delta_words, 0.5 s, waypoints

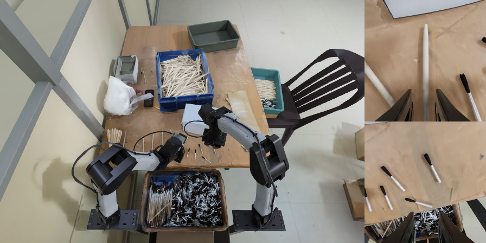R 130 862 409, 0 100 -2, 96 -1 -28, 27. L -29 936 431, 34 72 60, 87 -1 -49, 25. Camera 952, -1 84 54, 100 2 0

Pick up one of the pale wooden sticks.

R right 0 tipaway 0 close 1 L down 13 near 3 cw 1 close 1
